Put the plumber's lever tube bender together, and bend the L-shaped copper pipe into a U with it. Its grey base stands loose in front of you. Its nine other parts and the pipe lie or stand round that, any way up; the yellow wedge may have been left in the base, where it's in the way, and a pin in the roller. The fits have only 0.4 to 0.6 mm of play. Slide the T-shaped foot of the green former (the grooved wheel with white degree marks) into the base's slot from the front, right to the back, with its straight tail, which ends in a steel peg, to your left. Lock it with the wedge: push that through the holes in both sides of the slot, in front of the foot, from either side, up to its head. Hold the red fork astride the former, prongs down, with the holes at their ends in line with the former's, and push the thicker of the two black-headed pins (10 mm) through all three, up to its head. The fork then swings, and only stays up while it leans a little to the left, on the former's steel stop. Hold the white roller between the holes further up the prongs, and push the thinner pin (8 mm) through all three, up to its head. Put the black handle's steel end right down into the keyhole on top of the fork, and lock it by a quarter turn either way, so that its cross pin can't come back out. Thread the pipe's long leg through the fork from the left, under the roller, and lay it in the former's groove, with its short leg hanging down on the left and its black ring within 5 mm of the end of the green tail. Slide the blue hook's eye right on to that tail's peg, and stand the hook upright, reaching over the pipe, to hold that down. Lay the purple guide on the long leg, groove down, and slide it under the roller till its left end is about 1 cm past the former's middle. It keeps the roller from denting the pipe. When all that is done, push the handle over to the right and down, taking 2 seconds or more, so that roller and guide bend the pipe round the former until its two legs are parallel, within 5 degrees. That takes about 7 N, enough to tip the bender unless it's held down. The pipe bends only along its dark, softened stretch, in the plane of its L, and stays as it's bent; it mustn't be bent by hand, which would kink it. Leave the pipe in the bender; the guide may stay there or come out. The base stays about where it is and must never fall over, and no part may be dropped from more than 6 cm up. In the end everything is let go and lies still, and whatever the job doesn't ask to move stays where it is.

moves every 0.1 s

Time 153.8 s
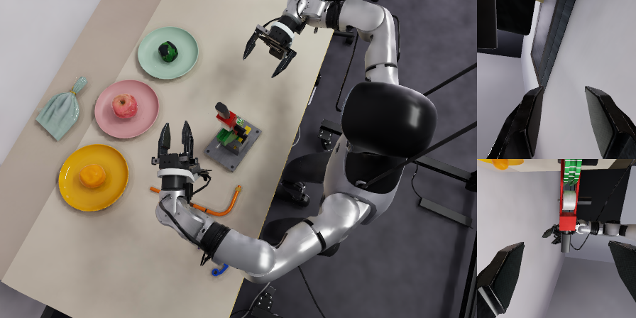C573 R512690370444522420582502443080e575667385 L468666324497492600406534500038e509667257

L476488498505484485500
L476487498505484485500
L476487497505483485500
L476488497504483485500
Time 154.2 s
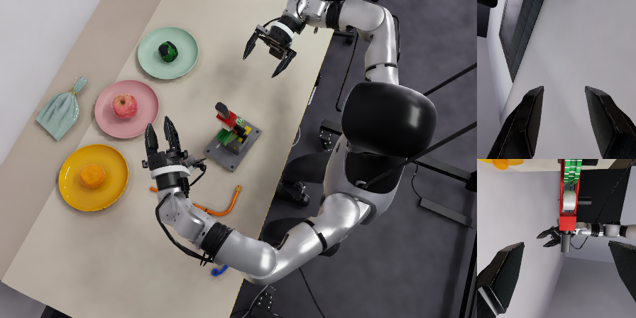C573 R512690370444522420582502443080e575667385 L459662324474489596415550483038e509665256

L476488497504483486500
L476488497505484486500
L477490496505484485500
L478492496505484485500
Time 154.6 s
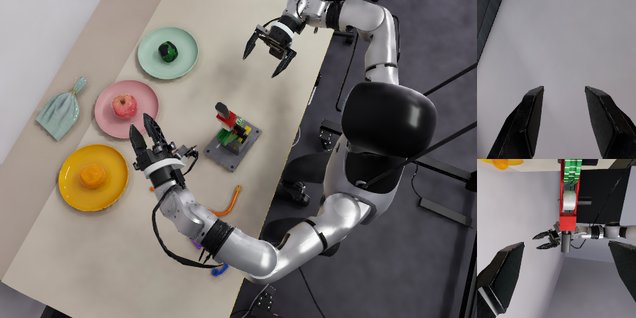C573 R512690370444522420582502443080e575667385 L450658322453491588430564469038e509664256

L484504491503486483500
L491514488503488482500
L499526484502490481500e507509485
L502532481502491481500
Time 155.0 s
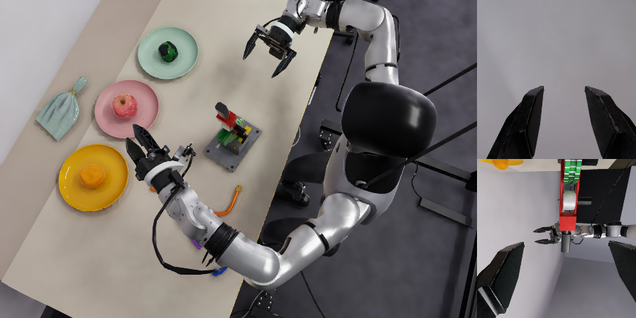C573 R512690370444522420582502443080e575667385 L446666317438502579452579460038e511665253

L504521488502496487500
L505517489503496488500
L505526484502495485500
L505525486501495487500
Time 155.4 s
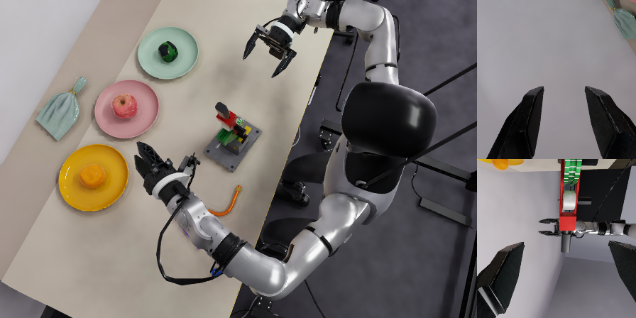C573 R512690370444522420582502443080e575667385 L447673312434510575467585460038e513667249

L505526487501495487500
L504531484501494484500
L503527485500495487500
L504527485501495486500
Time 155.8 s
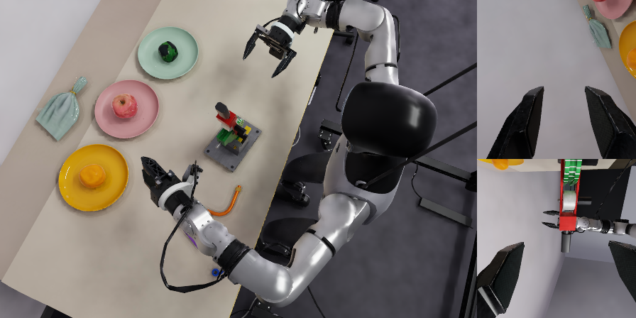C573 R512690370444522420582502443080e575667385 L449682306432521570486590459038e516667246

L505532482501495484500
L504528484500495486500
L505528485500495485500
L507532483500494483500
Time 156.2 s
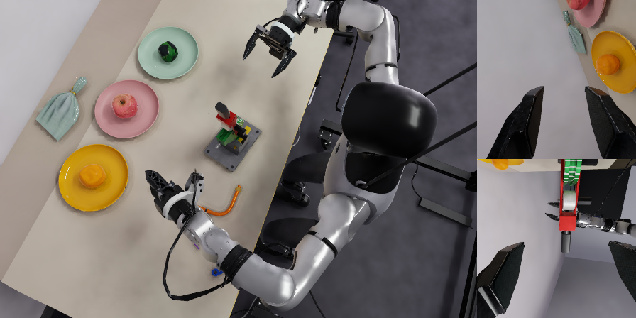C573 R512690370444522420582502443080e575667385 L450690301432531566502592460038e518667245

L506526486500496487500
L511523490500497485500
L516524491499497482500
L523526492498496478500
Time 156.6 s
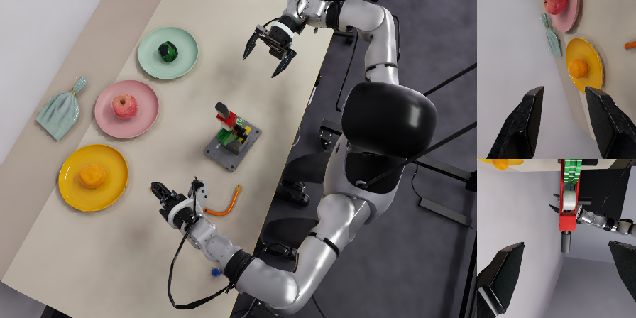C573 R512690370444522420582502443080e575667385 L454700296436546562525588460038e519667243

L526524495498497477500
L528523497497498477500
L528522497497498477500
L528521496497498477500
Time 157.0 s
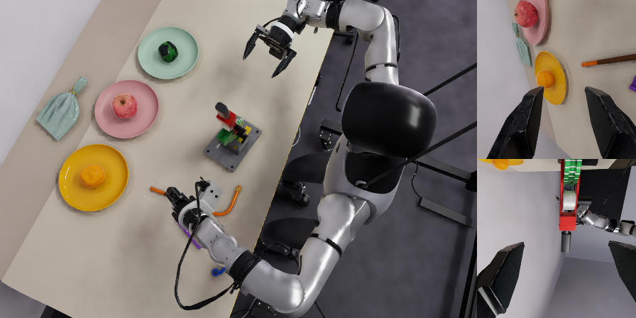C573 R512690370444522420582502443080e575667385 L462706295448562559547578459038e521666242

L528521496498497477500
L528521496498497477500
L528521496498497477500
L528521496497497476500
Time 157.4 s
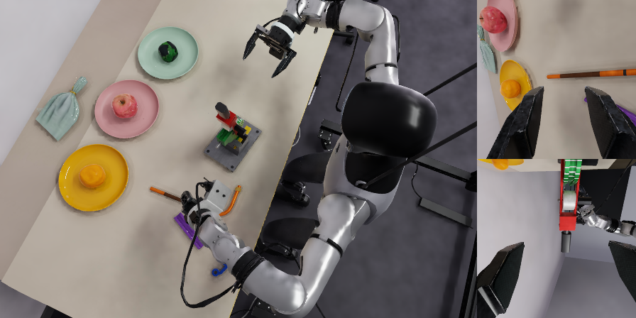C573 R512690370444522420582502443080e575667385 L472713294467577555570559460038e522665241

L528521495497497476500
L529521496497498477500
L530521497498498477500
L530522497497498476500
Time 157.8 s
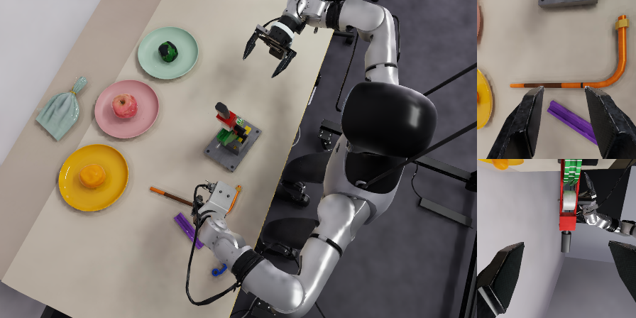C573 R512690370444522420582502443080e575667385 L481719293487584552584537461038e521666241

L529521497497498477500
L520515497498498484500
L516513495498498487500
L515513496498498488500
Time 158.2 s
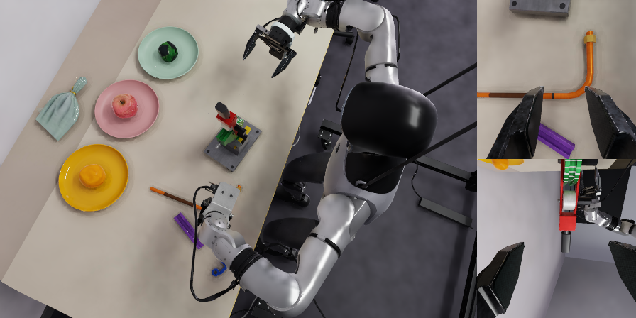C573 R512690370444522420582502443080e575667385 L488724293503586550590519462038e520667242

L515513496498499488500
L513511496498499489500
L509508497499499493500
L508508498499499494500e500507499
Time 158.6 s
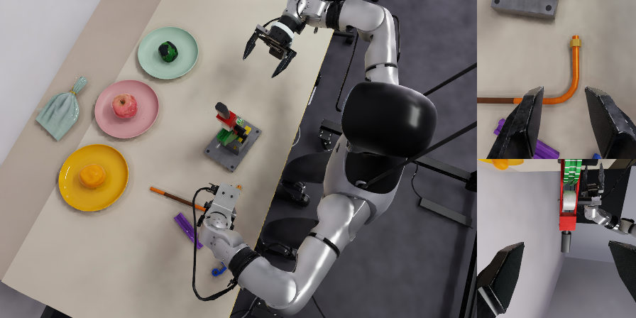C573 R512690370444522420582502443080e575667385 L492726292511586550593509463038e519668243

L509508497499499493500e500507499
L508506498499500494500
L505503500500500495500
L507505499499500495500
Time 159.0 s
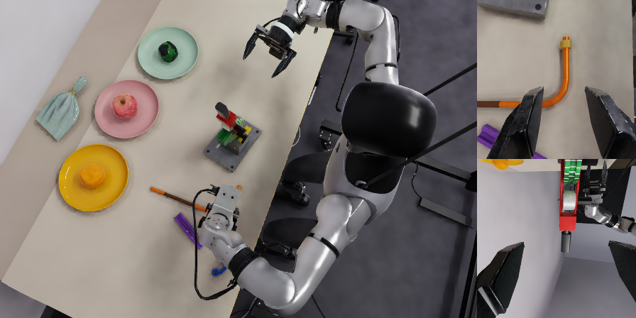C573 R512690370444522420582502443080e575667385 L494728292517585549593503464038e519670243

L505505498499499496500
L503504498
L503503499
L503503498
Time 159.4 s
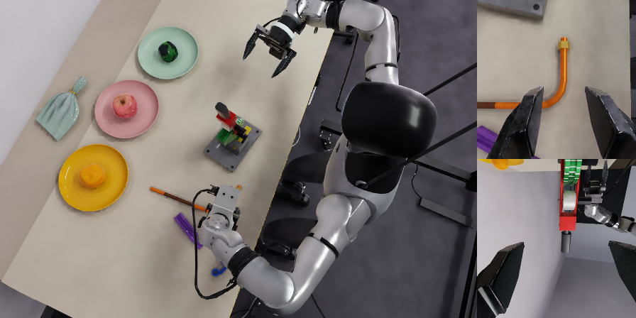C573 R512690370444522420582502443080e575667385 L495728292518585549594500465038e519670243

L503503498
L502502499
hold
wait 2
L501509502
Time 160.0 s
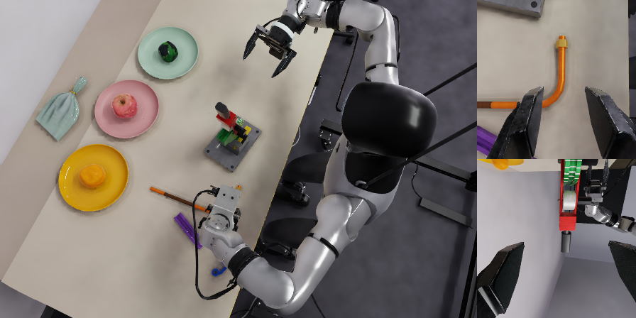C573 R512690370444522420582502443080e575667385 L495729292519585549594499465038e519671243

L501518505500502501500
L501524506
L500522504
L499518503
